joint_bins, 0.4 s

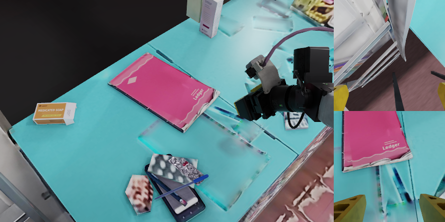R joints -4 120 90 -20 -30 -28, 539 -263 124, 60 47 -65, 60 -80 -3, 57. L joints 12 78 97 -84 6 11, 273 351 307, 43 -1 -90, -1 -100 1, 94. Camera 68 -33 698, 61 -4 -79, -7 -100 0

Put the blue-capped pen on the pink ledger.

131 122 120 108 91 77 134 128 128 128 128 128 128 255
